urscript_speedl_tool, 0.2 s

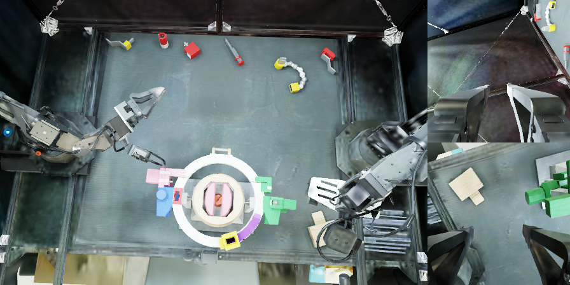R 258 785 73, -8 99 -8, -95 -5 32, 59. L -128 710 325, 81 3 58, -17 97 20, 22. Camera 1008, 0 96 27, 100 0 0

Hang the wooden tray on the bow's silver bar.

speedl(in_tool([0.021, -0.094, 0.246, 0.14, -0.14, -1.05]), a=5) # right
rq_move(0) # right
speedl(in_tool([0.069, 0.136, 0.129, 0.20, 0.06, 0.60]), a=5) # left
rq_move(162) # left
